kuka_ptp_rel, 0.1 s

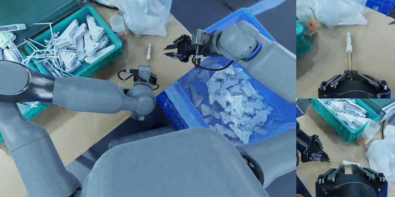R joints -146 -7 120 121 47 -36 -43, 443 -172 147, 40 53 -75, 91 -30 28, 15. L joints 141 77 -97 -119 -139 -11 -69, 431 -97 20, 60 -21 -77, -33 -94 0, 4. Camera 109 -25 857, 23 -6 -97, -23 -97 0

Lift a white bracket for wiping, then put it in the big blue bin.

R: GRIP(14.6)
L: PTP_REL {A1 -2.21, A2 -3.65, A3 -0.38, A4 -1.97, A5 -0.29, A6 3.68, A7 2.17}
L: GRIP(0.0)
